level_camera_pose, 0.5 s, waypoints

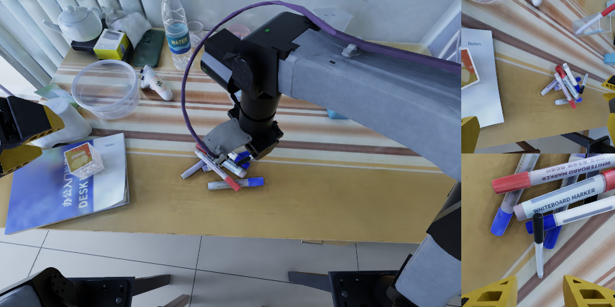R 46 428 228, -1 100 3, -56 -3 83, 30. L -297 328 184, 51 70 51, 75 -65 15, 93. Camera 545, 1 90 43, 100 -1 0
R512607307499600503444497583030 L426582296551570551575435515093

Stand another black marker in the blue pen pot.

R511609306499600501444499583030
